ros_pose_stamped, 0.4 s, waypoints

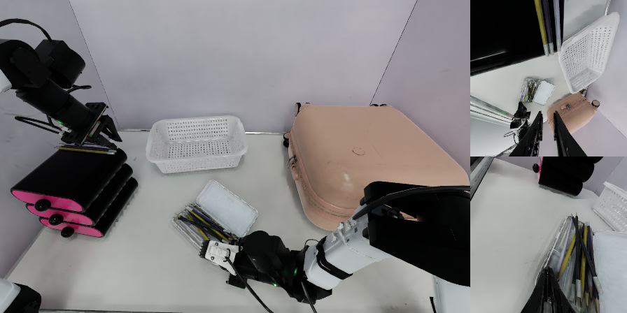R 171 52 26, 37 80 -48, 92 -24 31, 0. L 334 303 267, 30 -34 -89, 88 -26 40, 14. Camera -88 6 601, 75 0 -66, 2 -100 2
right_pose: {position: {x: 0.1710, y: 0.0521, z: 0.0259}, orientation: {x: -0.629, y: -0.584, z: -0.473, w: 0.196}}
right_gripper: {position: 0.0000}
left_pose: {position: {x: 0.3342, y: 0.3030, z: 0.2668}, orientation: {x: 0.793, y: 0.563, z: 0.024, w: 0.233}}
left_gripper: {position: 0.0141}

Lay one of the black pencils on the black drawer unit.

right_pose: {position: {x: 0.1710, y: 0.0510, z: 0.0239}, orientation: {x: -0.632, y: -0.591, z: -0.463, w: 0.193}}
left_pose: {position: {x: 0.2911, y: 0.1894, z: 0.2312}, orientation: {x: 0.819, y: 0.559, z: 0.128, w: 0.038}}
left_gripper: {position: 0.0132}
